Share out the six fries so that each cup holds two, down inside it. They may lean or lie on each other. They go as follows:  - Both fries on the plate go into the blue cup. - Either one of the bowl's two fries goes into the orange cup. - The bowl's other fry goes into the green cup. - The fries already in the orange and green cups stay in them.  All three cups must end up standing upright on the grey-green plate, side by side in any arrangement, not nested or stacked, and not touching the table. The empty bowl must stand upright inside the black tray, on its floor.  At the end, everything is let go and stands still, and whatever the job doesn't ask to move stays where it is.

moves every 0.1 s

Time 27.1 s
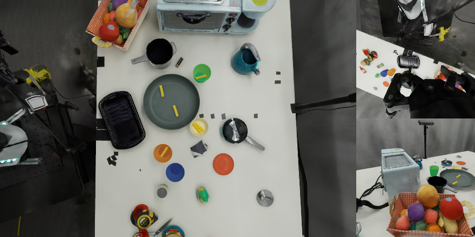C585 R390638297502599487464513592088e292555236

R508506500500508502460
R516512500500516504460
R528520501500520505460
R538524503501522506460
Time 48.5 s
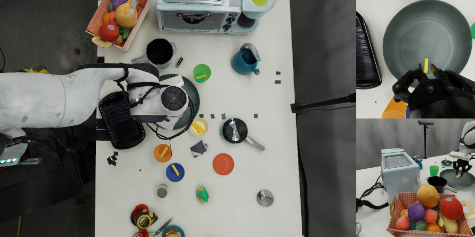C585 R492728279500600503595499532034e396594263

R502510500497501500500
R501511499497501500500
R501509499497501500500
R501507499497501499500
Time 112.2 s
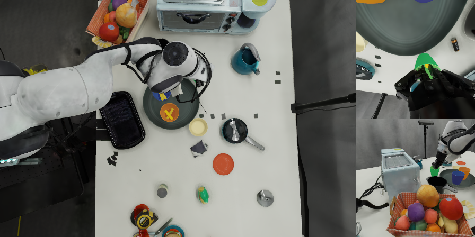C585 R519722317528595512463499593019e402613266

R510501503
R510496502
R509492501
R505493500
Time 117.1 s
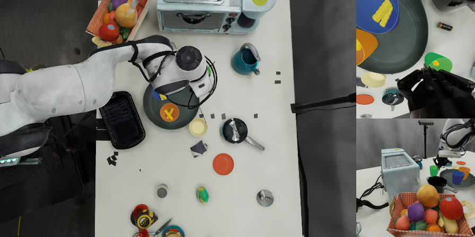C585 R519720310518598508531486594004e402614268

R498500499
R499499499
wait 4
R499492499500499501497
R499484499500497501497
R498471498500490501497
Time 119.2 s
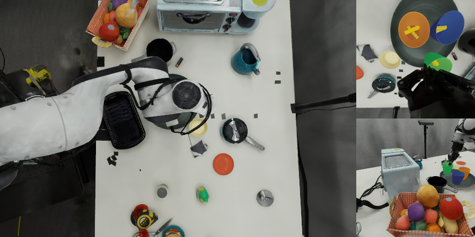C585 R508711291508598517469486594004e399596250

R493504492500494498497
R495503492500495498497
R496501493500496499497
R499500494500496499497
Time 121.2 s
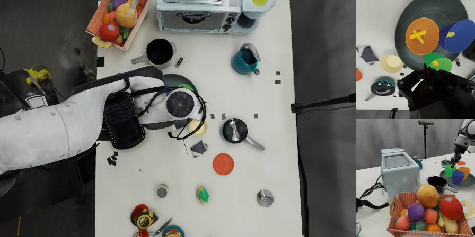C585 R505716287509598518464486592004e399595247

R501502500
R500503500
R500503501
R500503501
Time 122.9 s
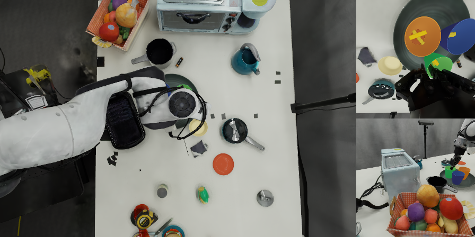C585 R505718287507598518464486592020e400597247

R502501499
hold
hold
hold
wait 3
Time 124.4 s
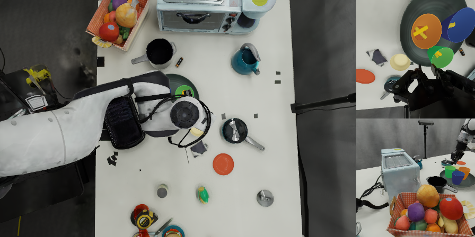C585 R510711280512597520482483597036e399595245

R487499463506527508500
R486500465507527508500
R487501467507527507500
R488501468508527506500
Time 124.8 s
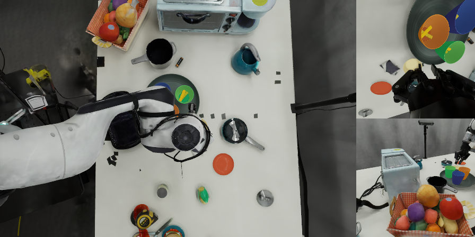C585 R511713268512597522507477597036e399595241

R490502469508528505500
R490503469508528504500
R491505470508528504500
R491507471508528504500
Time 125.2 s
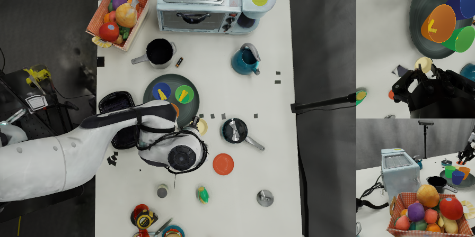C585 R511715258516595525532471590036e399595237

R493512475508528503500
R495517478509528502500
R494515488507520502500
R495518497505514502500
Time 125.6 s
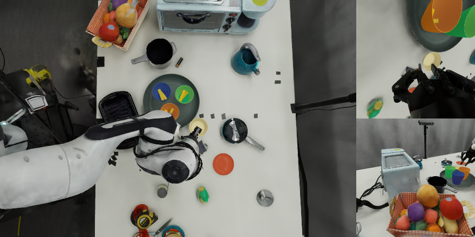C585 R512720251521594527551466579036e399596235

R496518504504510502500
R498517507504508502500
R500515508504507501500
R501511508503506501500
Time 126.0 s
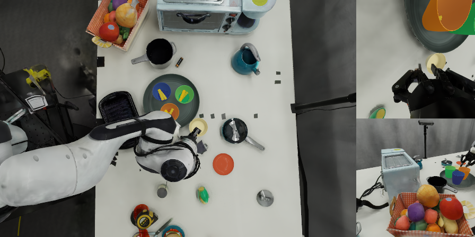C585 R511725251522594527555466576036e400599235

R503508508503505501500
R503507508503505501500
R503507507503504501500
R503508506503504501500
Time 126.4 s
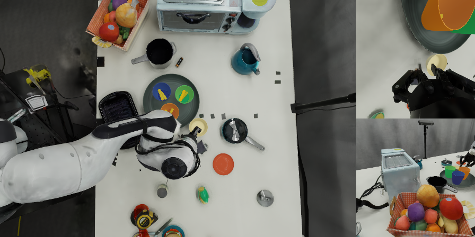C585 R512728252522594527556465575036e401601235

R503509506502504501500
R503507506502504501500
R502504505502504501500
R502502504502503501500
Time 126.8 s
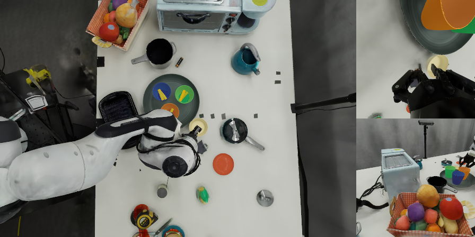C585 R512730253522594527556465575036e402603235

R501500502502503501500
R500500502502503501500
R499500502502503501500
R499500502502503501500
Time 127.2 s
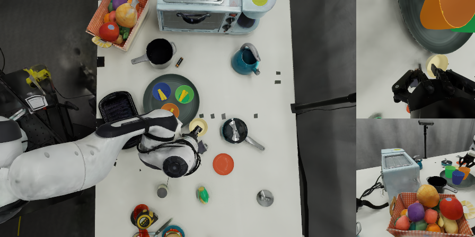C585 R513730253522594527557465574036e402603235

R499500502
hold
hold
hold
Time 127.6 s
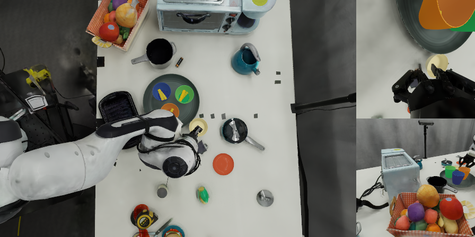C585 R513730254522593528559464573036e402603235

hold
hold
R499499501500500500464
R499499501500500500464
R499499501500500500467
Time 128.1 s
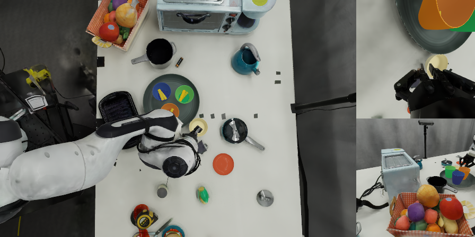C585 R513730254522593528559464573018e402603235

R499500500500500500477
R499500500500500500487
R499500500500500500494
R499500500500500500494
R499500500500500500494
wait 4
R500492499
R501485498500499500494
R499470498500496500494
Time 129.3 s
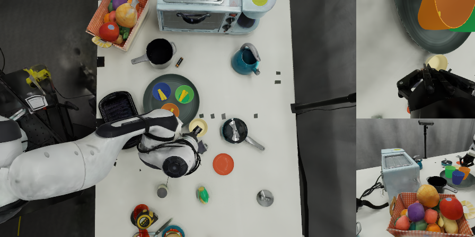C585 R513729254523593528559464573006e401602235

R496456498500493500494
R486446499500490501494
R475443498500488502494
R460447498500487502494
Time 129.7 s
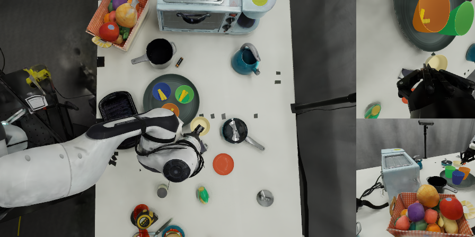C585 R513716255522593530554463576006e398595235

R450453498499487502494
R441464499499488502494
R437471500499488502494
R439477500499490502494
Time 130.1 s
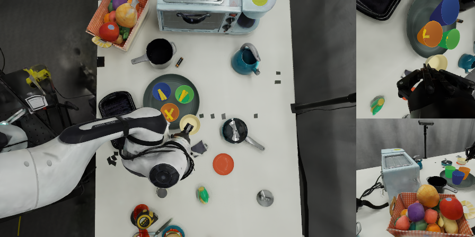C585 R501707256518593532546463581006e391583233

R439482500499490501494
R440485499499491500494
R439487499499491499494
R453488497499494499494
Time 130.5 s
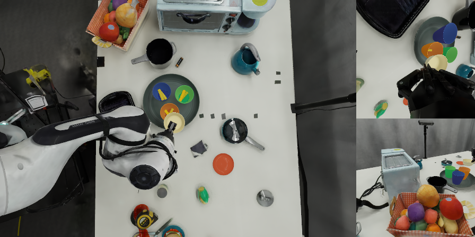C585 R487705257514593534541463584006e384574232

R453490497498494498494
R453490498498493498494
R448492499498492498494
R458492497498494498494
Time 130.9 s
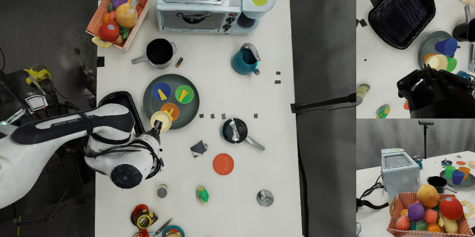C585 R474704258512593535537463586006e378568232

R456492496498494498494
R454493497499493498494
R449494498499492498494
R460494496498494498494
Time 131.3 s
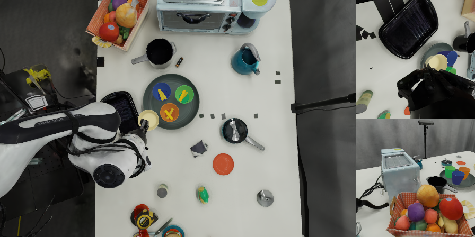C585 R462705259510593536532463587006e373564233

R459496496498494498494
R458499497498493497494
R456501498498492497494
R454508497498491497494
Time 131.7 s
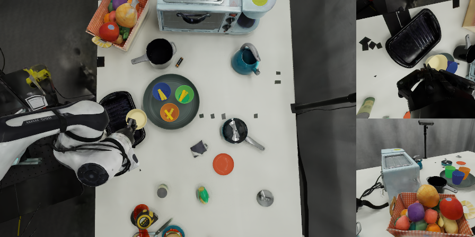C585 R451707260508593536527463589006e368561233

R455512496498491498494
R463511495498492498494
R468517495498491498494
R474521496498491497494
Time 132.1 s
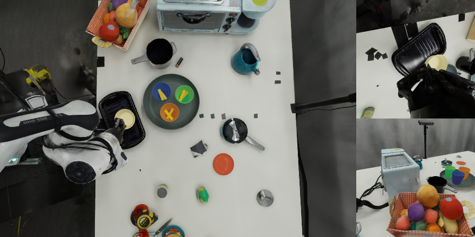C585 R439713260505593536521464591006e367560233

R480520497499492497494
R487523498499494497494
R493523498500496498494
R497521499500497498494
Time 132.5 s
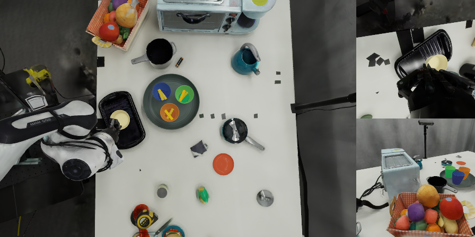C585 R433719260504594535517465592006e370563231

R500519499500498498494
R501515499500498498494
R503512499501498498494
R505510498501498498494
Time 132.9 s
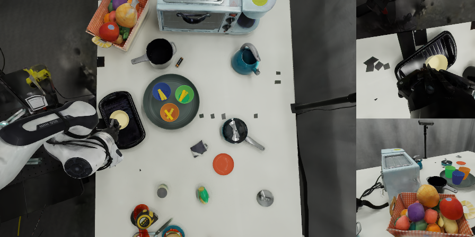C585 R431724260504594535516465592006e374566229

R507509498501498497494
R508509498500499497494
R509509499501499497494
R509506500
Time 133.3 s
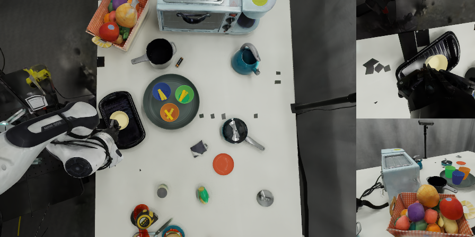C585 R430727260504594535516465592006e376568227

R510503500
R510501499
R510500499
R510499499
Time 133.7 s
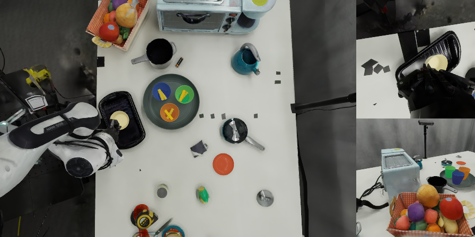C585 R431728260504593535516465592006e376568226

R510499499
R508500499
R505500499
R502501500
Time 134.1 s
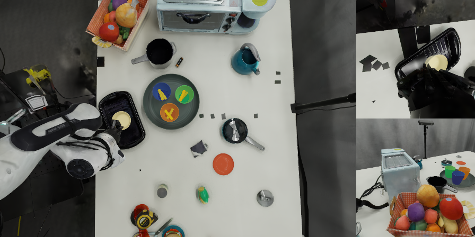C585 R433727260506593536514464592006e377569225

hold
hold
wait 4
R500502500
R500505500
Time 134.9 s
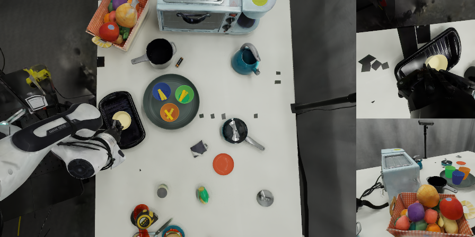C585 R433728260506593536514463592006e377569225

R500505500499500500515
R500505500499500500515
R500504500500500500515
R500503500500499501505
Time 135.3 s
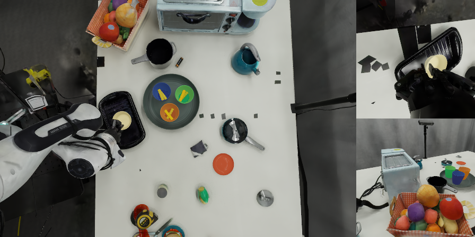C585 R433729260506593536515464592021e378570225

R500502500
hold
hold
hold
